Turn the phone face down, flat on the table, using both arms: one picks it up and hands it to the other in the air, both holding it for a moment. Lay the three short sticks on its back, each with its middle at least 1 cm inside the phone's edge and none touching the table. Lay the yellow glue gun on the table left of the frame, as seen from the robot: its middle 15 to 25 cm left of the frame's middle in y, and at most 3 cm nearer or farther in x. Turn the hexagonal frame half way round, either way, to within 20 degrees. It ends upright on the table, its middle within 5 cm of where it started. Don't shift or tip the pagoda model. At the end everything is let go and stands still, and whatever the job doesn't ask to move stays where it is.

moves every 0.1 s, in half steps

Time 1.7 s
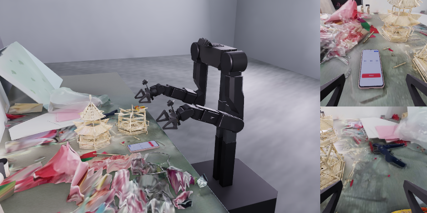C519 R459666746413536468466502594099e565678796 L498666640412535468465498594099e611678669

L486504503503502497500e488498487
L449512515510508491500e457494456
L404518524515518482500e410480411
L376526524516522470500e374458374
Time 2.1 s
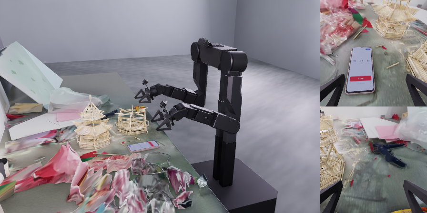C519 R459666746413536468466502594099e565678796 L487669644414547478470489595099e601675659

L382540501512516456500e362430356
L408552472506508445500e366406356
L441550431500496438500e383388368
L473536402496486443500e408386391
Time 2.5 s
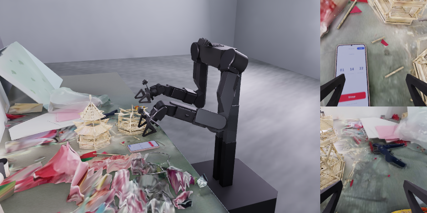C519 R459666746413536468466502594099e565678796 L472677638438578487468491594099e576658634

L492518397493482455500e437402419
L503512424494486470500e465434451
L503510463494494487500e486472480
L504508491
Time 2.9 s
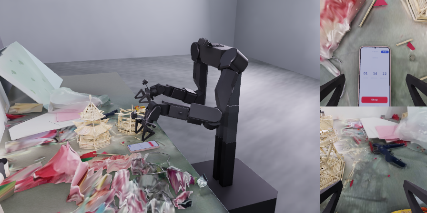C519 R459666746413536468466502594099e565678796 L471678627454586481459498591099e569646624

L503506499
L501506496
L501506496
L501504496
L501504496
L502502494
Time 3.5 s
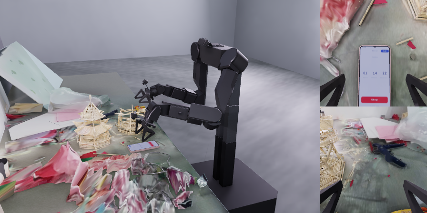C519 R459666746413536468466502594099e565678796 L472679627454587481460499592099e569646624

L501502496
hold
hold
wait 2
L497520501
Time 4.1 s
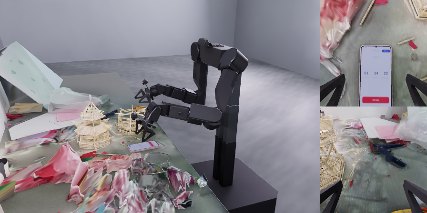C519 R459666746413536468466502594099e565678796 L472679626454586480460500592099e569646624

L497538501
L500554504501502498500
L501564513503504497500
L506564519506502496500
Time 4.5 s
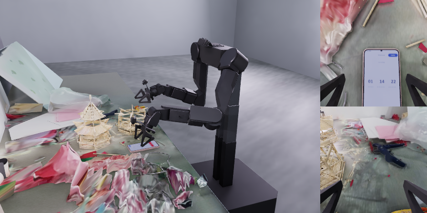C519 R459666746413536468466502594099e565678796 L471686623452585478460501592099e570647625

L504554523506500496500
L502540524505502498500
L500532523
L502526522
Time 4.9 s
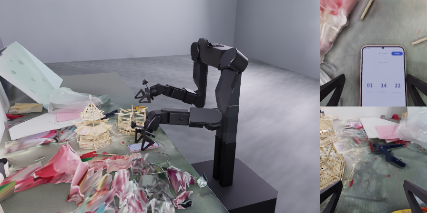C519 R459666746413536468466502594099e565678796 L471691623453586478460501592099e570649626

L502524522
L502520524
L502520524
L502520524505500498500
L504520523505500498500
L504520525505502498500
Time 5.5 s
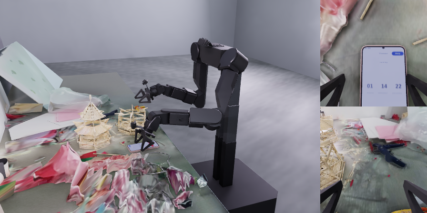C519 R459666746413536468466502594099e565678796 L470691623452585478460501592099e570649626

L504520525506502496500
L503518520
L504518518
L504518518
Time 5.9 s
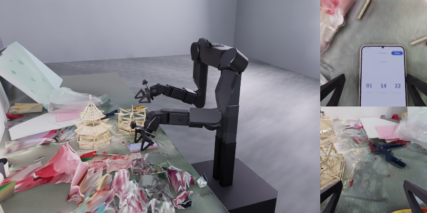C519 R459666746413536468466502594099e565678796 L470691624452585479461500592099e569649627

L505518515
L507516509
L509516505
L509516505
L509516505
L509516505
L509516505
L509516505
L509516505
L509516505
L509516505
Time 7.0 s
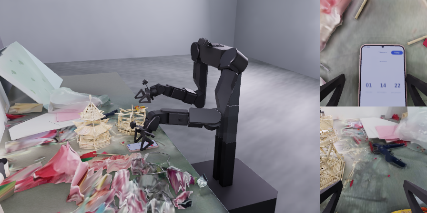C519 R459666746413536468466502594099e565678796 L470692625452585480461500592099e569649627

L509516505501500498465
L509516505501500498465
L512514496500498496478
L518510485
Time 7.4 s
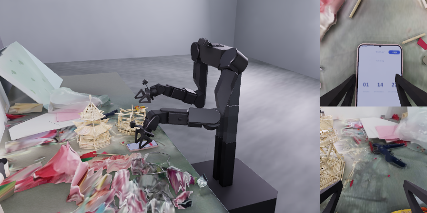C519 R459666746413536468466502594099e565678796 L469692627452586482461498592064e568650628

L500500500500500500500
L500500500
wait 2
L501500498500500500536
L501500498500500500536
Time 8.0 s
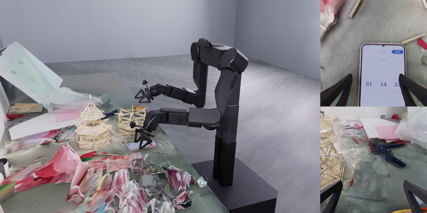C519 R459666746413536468466502594099e565678796 L469692627452586482461498592085e568650628

L501500498500500500524
L500500500500500500506
L503480499
L505462498498500499500
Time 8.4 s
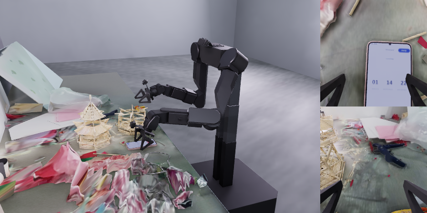C519 R459666746413536468466502594099e565678796 L470692628454587483460497592098e569650628

L504442491
L499426485492502504500
L495420473491500507500
L490426471492500510500
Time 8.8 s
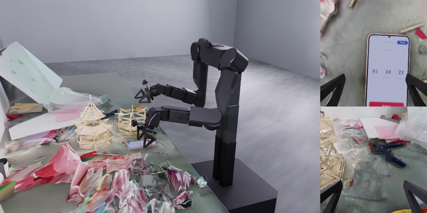C519 R459666746413536468466502594099e565678796 L474689629459590484461498592099e569649627

L482432474491500512500
L481440476491500512500
L483448477492500510500
L483450477494500511500
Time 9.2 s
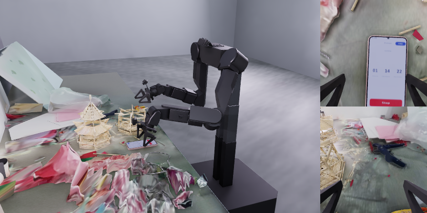C519 R459666746413536468466502594099e565678796 L473687629458589484461499592099e569648626

L484450475494500511500
L484450475492498510500
L485460482495498509500
L491478495
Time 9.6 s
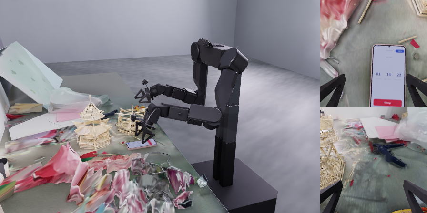C519 R459666746413536468466502594099e565678796 L472681627455587481461500592099e569646624

L499494497
L501498496
L501498496
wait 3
L494518515500504500500
L488536527500506500500
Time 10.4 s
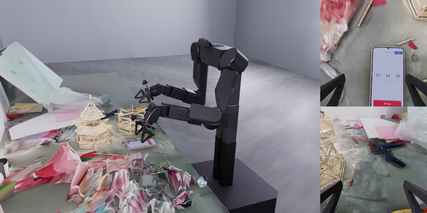C519 R459666746413536468466502594099e565678796 L470680626452586480462500592099e569646625

L485552539501506498500
L485566552504508495500
L494566545505506493500
L508564524503500493500
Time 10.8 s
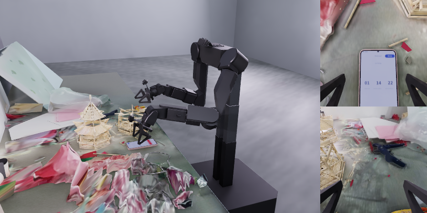C519 R459666746413536468466502594099e565678796 L467686631450585481465500594099e566648628

L512556513503500493500
L511550517503500493500
L506540519504500495500
L506538524504502495500
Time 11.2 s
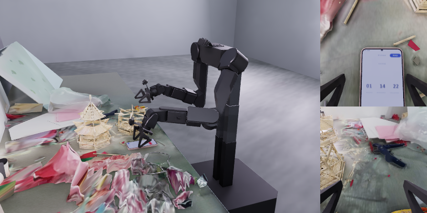C519 R459666746413536468466502594099e565678796 L467690630451585481464501593099e567649628

L509534522505502493500
L509532521505502493500
L505528521504500495500
L507528520504500495500
